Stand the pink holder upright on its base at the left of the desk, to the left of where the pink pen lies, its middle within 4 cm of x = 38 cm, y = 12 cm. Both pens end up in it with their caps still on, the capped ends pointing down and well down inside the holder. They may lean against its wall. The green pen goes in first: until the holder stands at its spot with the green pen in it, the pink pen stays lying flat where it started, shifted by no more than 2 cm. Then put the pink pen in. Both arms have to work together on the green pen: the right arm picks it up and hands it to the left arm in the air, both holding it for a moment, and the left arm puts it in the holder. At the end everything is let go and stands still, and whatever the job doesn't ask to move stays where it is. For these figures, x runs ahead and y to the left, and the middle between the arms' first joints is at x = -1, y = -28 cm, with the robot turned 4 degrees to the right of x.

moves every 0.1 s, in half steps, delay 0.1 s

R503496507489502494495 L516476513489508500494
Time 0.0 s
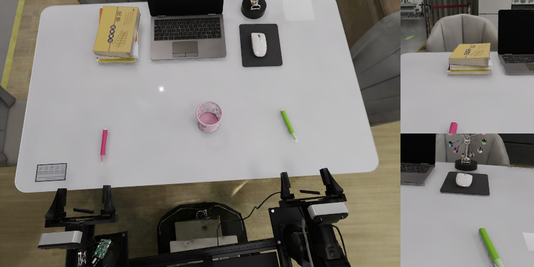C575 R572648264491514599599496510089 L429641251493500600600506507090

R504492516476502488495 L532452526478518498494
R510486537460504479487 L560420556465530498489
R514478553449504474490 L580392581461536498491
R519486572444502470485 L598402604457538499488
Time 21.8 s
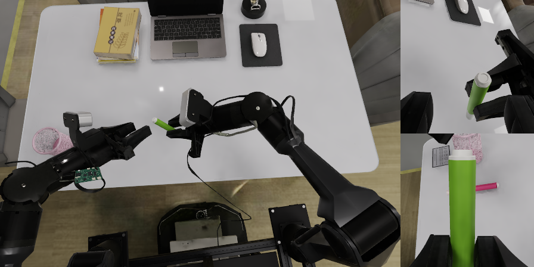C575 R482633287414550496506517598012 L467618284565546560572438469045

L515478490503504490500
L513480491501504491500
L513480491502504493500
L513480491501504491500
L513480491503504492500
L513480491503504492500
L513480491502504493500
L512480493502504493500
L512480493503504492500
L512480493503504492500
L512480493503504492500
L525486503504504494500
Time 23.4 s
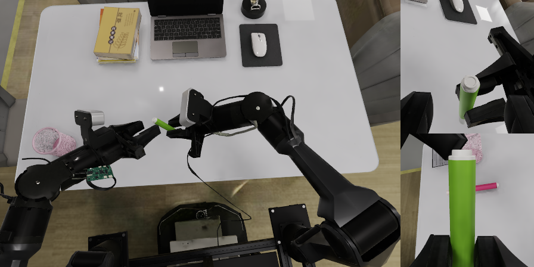C575 R482633287414550496506517598012 L475621287565546560573441466045

L533500530
L520492518504500494500
L512484510504500494500
L508478505504500494460
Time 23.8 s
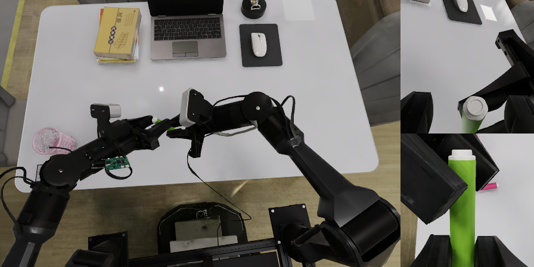C575 R482633287414550496506517598012 L477624290564547561574441467038

L509478501504500494460
L507478502504500494469
L505480502502500495487
L503480503502500495487
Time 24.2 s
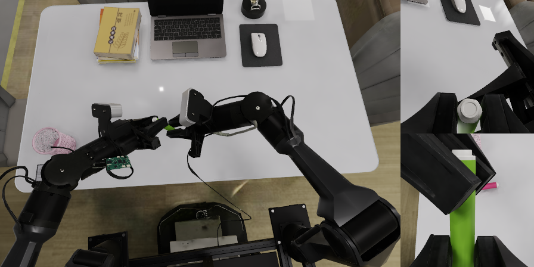C575 R482633288414550496506518598012 L478623290565546560573441466013

L503480503502500495487
L505480502502500495490
L505480502502500495490
L505480502502500495490
L505480502504500494490
L503480503504500494490
L503482501
L503482501
L504482500
L504482500
L504482500
L504482500
L504482500
L504484500
L503484501
L503486501
R499502496 L503488501
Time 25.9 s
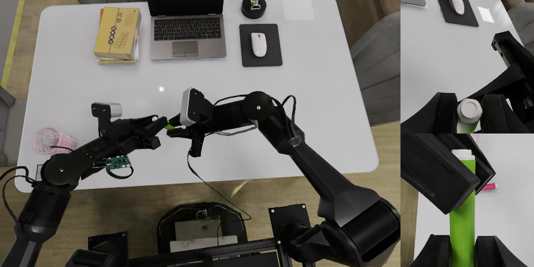C575 R482632288414550497506517598012 L478623290565545561573441466013

R499504496 L503488501
R499504498 L503488501
L503490501
R499504498 L502490499
R499504496 L500490500
R499504496 L500490500
R499504498 L502490499
R499504498 L502490499
R499504498 L502490499
R499504498500500500533 L502490499
R499504498499500498533 L502490499
R500504500499500498525 L500492500
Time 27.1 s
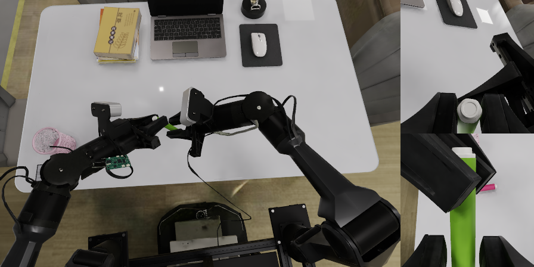C575 R481632287413550497506517598040 L478621291566543561572439466013

R500504500499500498506
R503504501 L499506496
R503504501 L499506496
R503504501 L499506496
R525492503 L499506496
R546480504 L499506496
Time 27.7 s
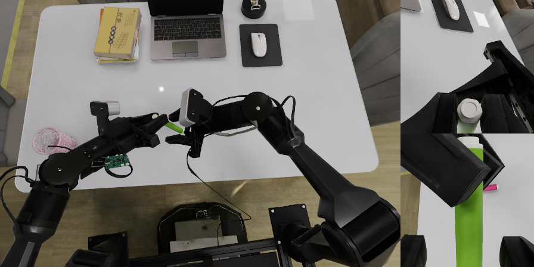C575 R483632288413550496506518598043 L478620291566543562571439466013

R582458518495510504500 L499506496
R608444529492520507500 L499506496
R613442544485538512510 L466506494497496510490
R606444553479550519510 L434508491494490517490
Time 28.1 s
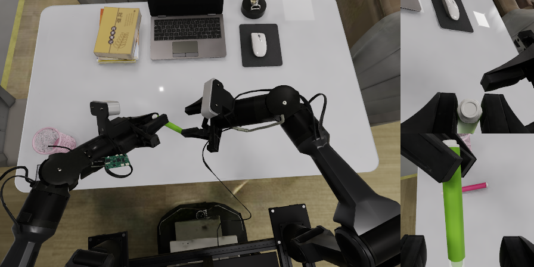C575 R497624292412547504515520597048 L478620291566543562572439466013

R590456551478550521510 L389508485492484529490
R578464547480548521506 L362510480491480538490
R560476539485538517505 L343512477489478543490
R546484531488530513500 L337516477487478544490
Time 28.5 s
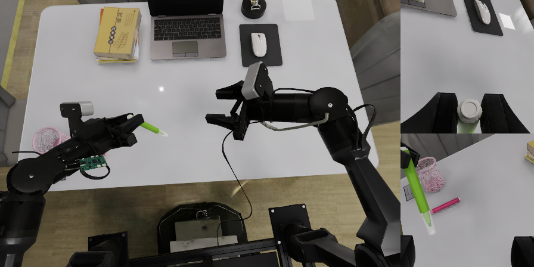C575 R511616299411539524537533587059 L454619289549556567585452478013

R528494522492518507500 L335520478486476542490
R515502516495512504500 L335520478486476542490
R507506512496508501500 L335522478487476544490
R507506512496506501500 L334524476487476544490
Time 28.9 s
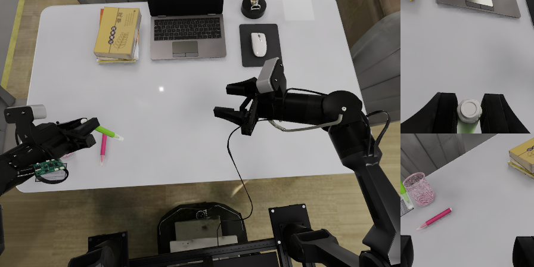C575 R513615300411537527540535585059 L432619287529566570594467491013

R506506510496504501500 L333532478485474544490
R506506510 L331538479484474543490
R506506510 L343538481485476538490
R504506511 L356534482485478534490
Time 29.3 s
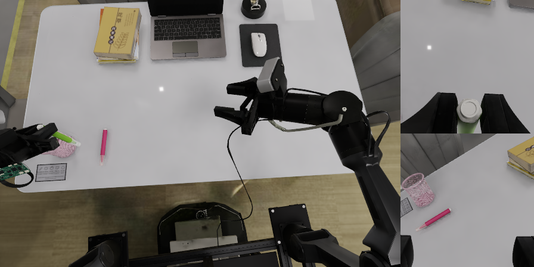C575 R513615300411537527541535584059 L407622283506573568599487505013

R504506509 L386528488487484528490
R504506509 L410522490490486525490
R504506509 L441518493494490517490
R504506509 L459514494494494513490
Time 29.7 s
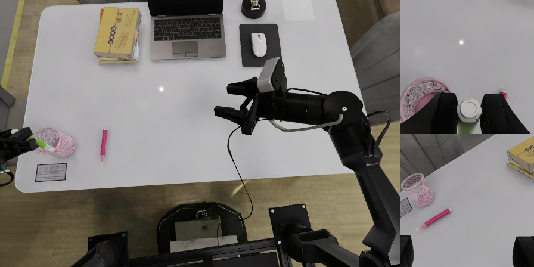C575 R513615300411537527541535584059 L395624282494575566599497512013

R504506509 L471514496495496508490
R504506509 L475514497495496508490
R503506507 L479514495495496508490
R502508506 L479514495497496508490
